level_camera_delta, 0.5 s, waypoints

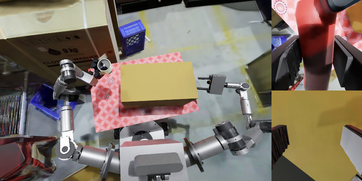R 488 921 330, -95 26 17, 4 64 -77, 72. L -294 794 290, 4 100 7, 89 -1 -46, 36. Camera 1116, 0 96 28, 100 0 0

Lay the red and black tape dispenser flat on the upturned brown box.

R500500500500500500501 L500465507503501499464
